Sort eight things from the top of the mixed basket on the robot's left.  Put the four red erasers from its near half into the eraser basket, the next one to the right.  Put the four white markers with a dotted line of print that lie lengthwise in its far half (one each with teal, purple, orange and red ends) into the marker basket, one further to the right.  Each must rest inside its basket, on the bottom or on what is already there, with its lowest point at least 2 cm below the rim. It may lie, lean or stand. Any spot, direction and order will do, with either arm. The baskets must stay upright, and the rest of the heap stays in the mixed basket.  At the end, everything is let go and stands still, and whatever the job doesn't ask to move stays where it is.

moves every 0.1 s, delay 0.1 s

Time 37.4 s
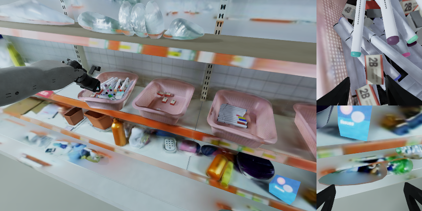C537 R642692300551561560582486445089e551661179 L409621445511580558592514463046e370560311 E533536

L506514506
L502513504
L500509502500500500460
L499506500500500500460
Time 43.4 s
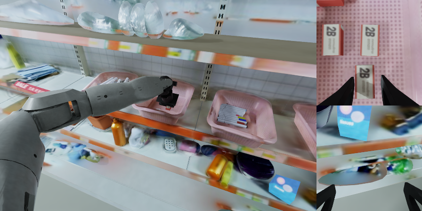C537 R642692300551561560582486445089e551661180 L515636426518586547593501463035e415585340 E533536

L496464490506501497500
L493454483511502495500e466476490
L477451478514502495500e452471482
L467448477516501495500
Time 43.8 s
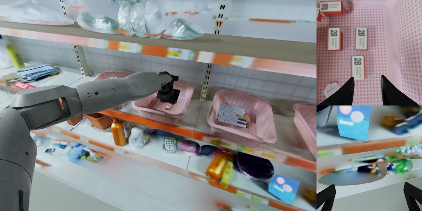C537 R642692300551561560582486445089e551661180 L515623420524581554592499460035e408580338 E533536

L448461485511497498500
L434477491506494501500e450476468
L426490500501491503500
L423497505499489504500
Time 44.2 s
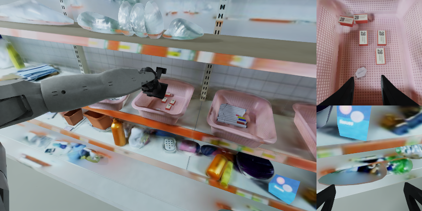C537 R642692300551561560582486445089e551661180 L497610416523573564593502464035e390571329 E533536

L427498507499490504500
L431499506498490504500
L431500505498490504510
L431499505498491504510
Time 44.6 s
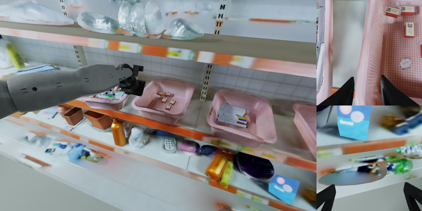C537 R642692300551561560582486445089e551661179 L470609419511575565597506476037e377565319 E533536

L429499506498491505506
L429500506498490504500
L431500505498490504500
L431500504498490504500
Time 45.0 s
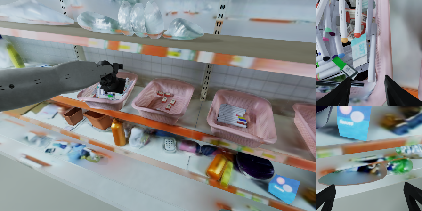C537 R642692300551561560582486445089e551661179 L444609422499577564599512488044e369559310 E533536

L432500504498491504500
L433500504498491504500
L441506507496491503500e495487492
L450512510495492503500e500491500
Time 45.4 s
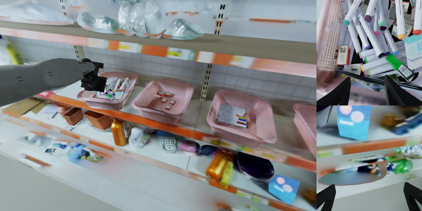C537 R642692300551561560582486445089e551661180 L418610425487578561599517500044e365556304 E533536

L464523514492494502500
L477535515489496501500
L493531513491498500500
L506521509494500499500
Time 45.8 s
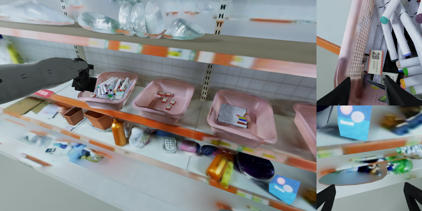C537 R642692300551561560582486445089e551661179 L404617431479583552598520507044e367556306 E533536

L506510505
L501503502
hold
L499499499
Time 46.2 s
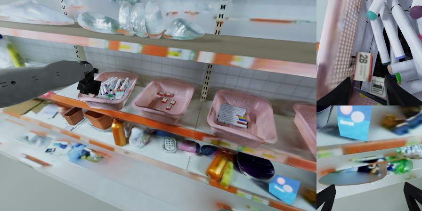C537 R642692300551561560582486445089e551661179 L408622432481585549598519505044e370560310 E533536

hold
hold
hold
L497505503
L494510507500501500500
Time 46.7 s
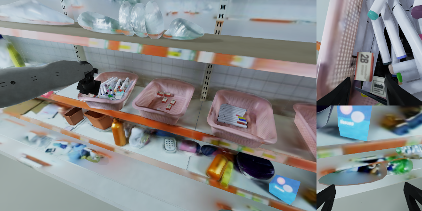C537 R642692300551561560582486445089e551661179 L407622432481585549598519505044e370560310 E533536

L493513508
L495515506
L500514504
L501512503
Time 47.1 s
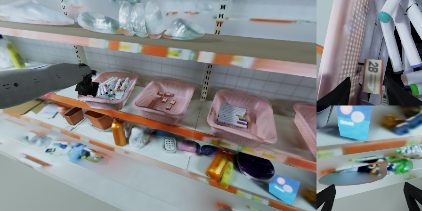C537 R642692300551561560582486445089e551661179 L404626435481585549598519505044e370561311 E533536

L501507502500501500460
L500503501500500501460
L500502500500500501471
L500502500499500501475
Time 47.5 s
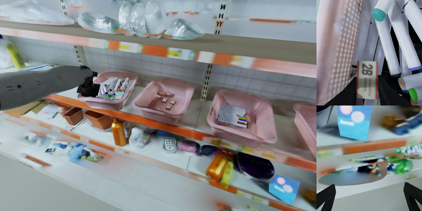C537 R642692300551561560582486445089e551661179 L405628436482585549598519504026e371562312 E533536

L500501500499500501475
L500501500500500500475
L501496500
L502490500
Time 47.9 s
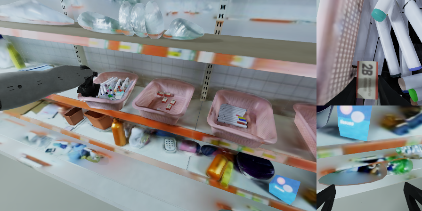C537 R642692300551561560582486445089e551661179 L405628436482585549598519504026e371562312 E533536

L505481499
L505475497
L505479500
L500489501
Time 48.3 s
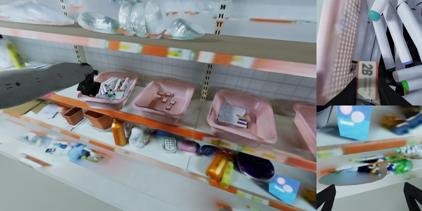C537 R642692300551561560582486445089e551661179 L406624435481586548598519503026e371561312 E533536

L499497500
hold
hold
L500491498504501499490
L500482496508501498490
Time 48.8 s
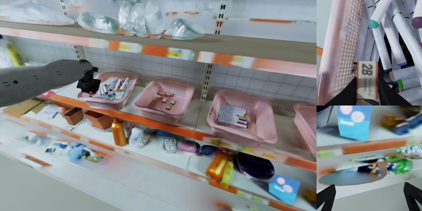C537 R642692300551561560582486445089e551661179 L407621435482585550598518504026e370560311 E533536

L505472493511502497490
L510467491513504496490
L533476490510507496490
L551487489505508497490
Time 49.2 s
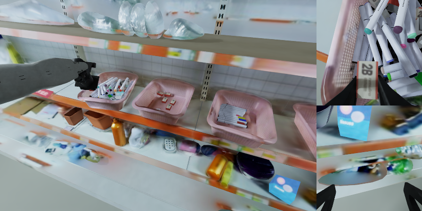C537 R642692300551561560582486445089e551661180 L410612432489578562599513502026e366555305 E533536

L566495491502510497490
L575500491501511496490
L574499493501510496490
L570498493501510497490
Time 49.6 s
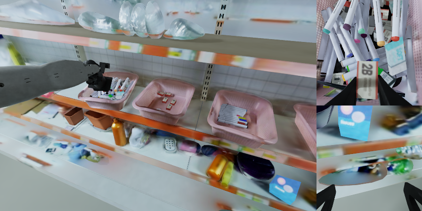C537 R642692300551561560582486445089e551661179 L433611427499576565599509490026e367557307 E533536

L570497492501510497490
L571497492501510497490
L572497492501511496490
L572498491501511497490
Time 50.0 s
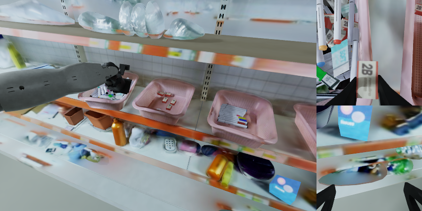C537 R642692300551561560582486445089e551661179 L459611423511576564597505477026e374563315 E533536

L571498491501510497490
L572497491501510497490
L567506497499509498490e535530526
L561515503497507499490e540532526
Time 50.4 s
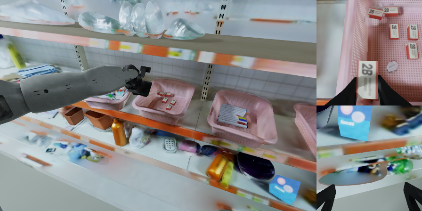C537 R642692300551561560582486445089e551661179 L486611420522575563594502465026e384570324 E533536

L544534512493503501490e542531525
L533552516489501503490e543528524
L524549518489499503490
L517539521490498503490
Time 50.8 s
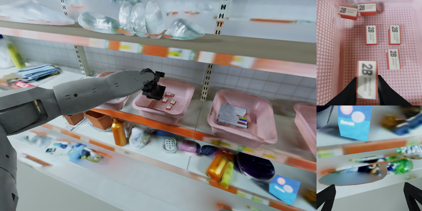C537 R642692300551561560582486445089e551661179 L500624424522581555592501461026e398580332 E533536

L512527516494499502490
L507520512497499501490
L504516504e507495505
L503514501e503492504
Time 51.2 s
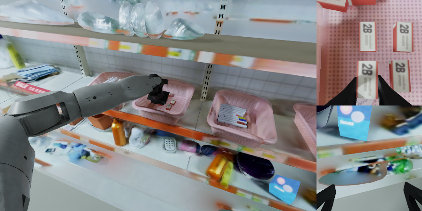C537 R642692300551561560582486445089e551661180 L503636429518586548593501463026e408586336 E533536

L502501503501500499514
L501498502500500499514
L501498501500500500513
L501498500
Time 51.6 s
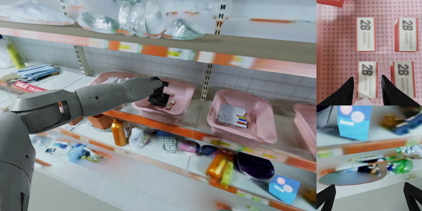C537 R642692300551561560582486445089e551661180 L504638430519586548593500463037e408584337 E533536

hold
L501498500
L502499500
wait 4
L500488499
L499478498
L497464490506501498500
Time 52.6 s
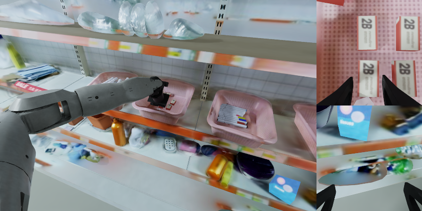C537 R642692300551561560582486445089e551661179 L503638429518586547593501463038e407583337 E533536

L494452484511502496500
L482446479513502495500
L472445479515502494500e451468473
L453458494512500496500e452469470
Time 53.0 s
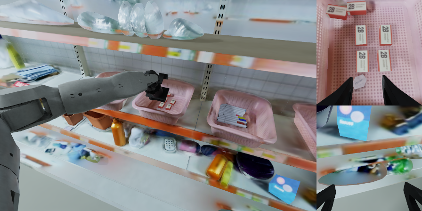C537 R642692300551561560582486445089e551661180 L502620422526578557592499460038e397577332 E533536

L438468508509498497500e455472469
L428482522506495499500
L427495527502494501500
L432499528501495501500
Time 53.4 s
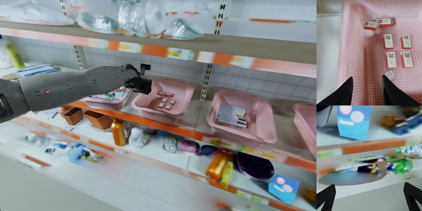C537 R642692300551561560582486445089e551661180 L480610426528570565592499462038e382568322 E533536

L437499526500496500500
L436499525500495500496
L436500525500495501500
L434501527501495501500
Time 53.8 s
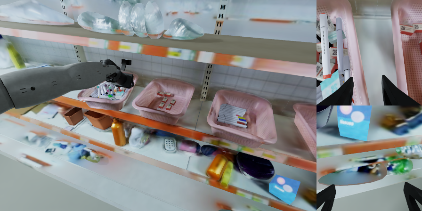C537 R642692300551561560582486445089e551661179 L457609438525570567594498466035e376564317 E533536

L435500526501495501500
L439501525500496501500
L441501526500496500500
L456507527498496500500
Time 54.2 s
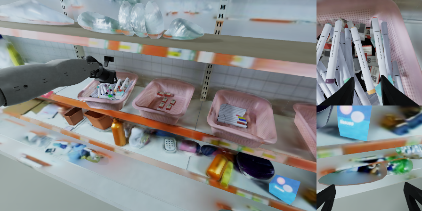C537 R642692300551561560582486445089e551661180 L433609449522569569596498471034e374563315 E533536

L471512527497497501500
L495513522497500501500
L512513516497502500500
L513506509
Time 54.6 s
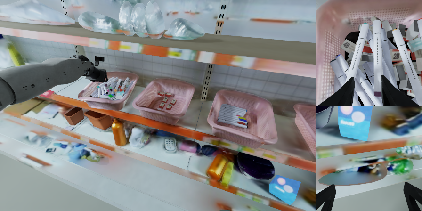C537 R642692300551561560582486445089e551661179 L420614458517573567597500476034e377565318 E533536

L507501504
L501498501
L497497500
L498497500
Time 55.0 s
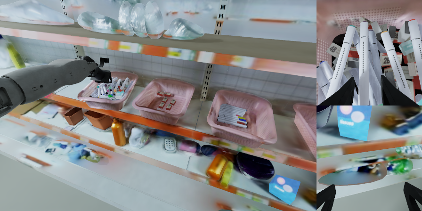C537 R642692300551561560582486445089e551661179 L424616460519573565596499474034e380567321 E533536

L499498500
hold
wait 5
L501501506
L503504512
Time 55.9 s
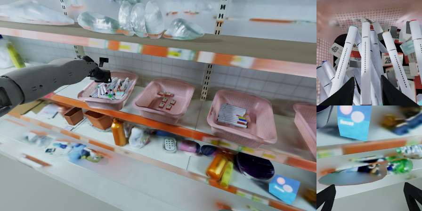C537 R642692300551561560582486445089e551661179 L423616460519573566597499474034e380568321 E533536

L503506516
L511508516
L511509512
L508510508
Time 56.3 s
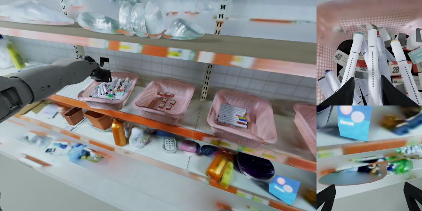C537 R642692300551561560582486445089e551661179 L423618465518573566597500474034e385570325 E533536

L504510505
L502509504
L501507502500500500466
L501504501500500500466
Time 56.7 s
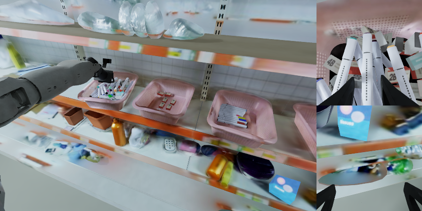C537 R642692300551561560582486445089e551661179 L425620468519573566597499474026e387572327 E533536

L502503500500500500482
L503503499500500500488
L502503499500500500488
L501503499500500500488
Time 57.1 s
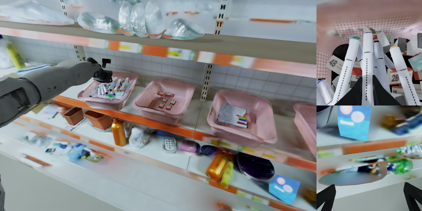C537 R642692300551561560582486445089e551661179 L424620468518572567597499475013e387572327 E533536

L501496499
L501491499
L501482498
L501475496
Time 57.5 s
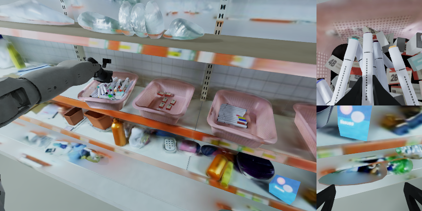C537 R642692300551561560582486445089e551661179 L425620468518573566597499474013e387571327 E533536

L499480498
L497489501
hold
hold
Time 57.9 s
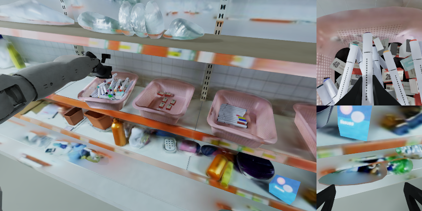C537 R642692300551561560582486445089e551661179 L425613467519572567597499474013e386570326 E533536

hold
hold
L497496487503500499490
L494493474506500499490
L494490458508501499490
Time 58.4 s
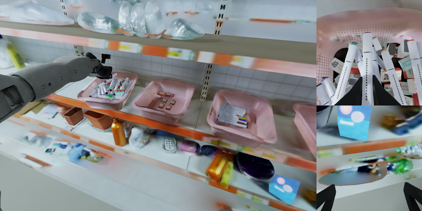C537 R642692300551561560582486445089e551661179 L427612465520570569596498473013e383568324 E533536

L491489454509500500490
L493493466506500500490e472478469
L522496471503502500490e487488484
L548499475502503501490
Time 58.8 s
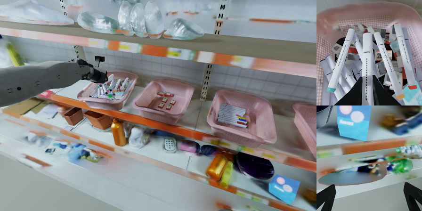C537 R642692300551561560582486445089e551661180 L423609451520563575597501474013e371561312 E533536

L573498475501507500490
L577499477500507500490
L574499479500506500490
L573497480500506500490
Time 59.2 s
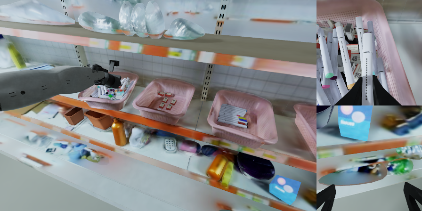C537 R642692300551561560582486445089e551661179 L447610441523563574595503468013e372562313 E533536

L572497480500507500490
L573498479500507500490
L573498479500506500490
L574498479499506500490
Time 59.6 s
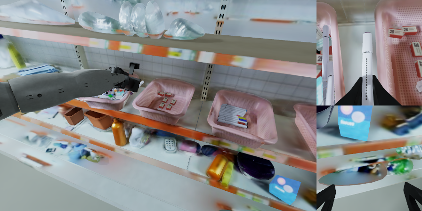C537 R642692300551561560582486445089e551661179 L473610433527563573592505462013e379567320 E533536

L575497478499507500490e532526524
L575496478500507500490e535529523
L576502476500506501490e540531524
L578511473498506502490e545530524
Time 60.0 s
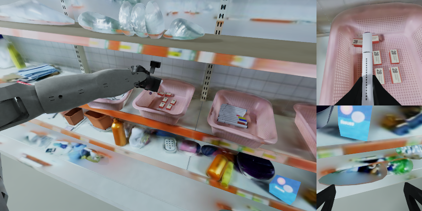C537 R642692300551561560582486445089e551661179 L498606426531562572590505457013e391575328 E533536

L584509470498508500490
L582501473499508500490
L577496476500507500490
L575495478500506500490
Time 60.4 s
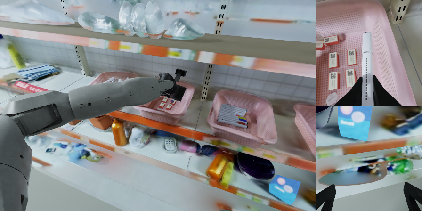C537 R642692300551561560582486445089e551661180 L527611415535565568586507449013e408585336 E533536

L573496478500505500490
L574498477500506500490
L575498476500507500490
L575496477500506501490
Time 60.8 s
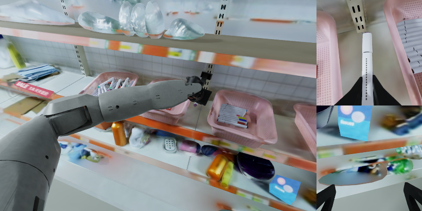C537 R642692300551561560582486445089e551661180 L554610407539565565582507443013e429591342 E533536

L573498479500505501490e561496511
L574500481500504501490e563493509
L562508495502499502490
L551517509503494502490
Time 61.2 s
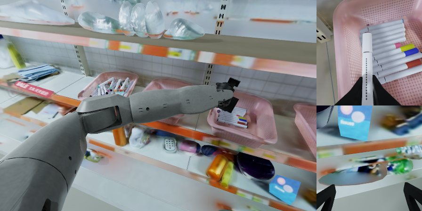C537 R642692300551561560582486445089e551661180 L579613400540566563579510439013e452592345 E533536

L534532519503490504490
L523540522502489504490
L514536516501491503490e531499496
L508529511501494502490e521498497
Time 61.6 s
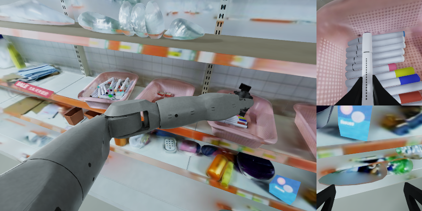C537 R642692300551561560582486445089e551661180 L592625407529565570585516450013e471595342 E533536

L503514508501497501490
L504504505
L502503500500500499514
L502501499500500500508
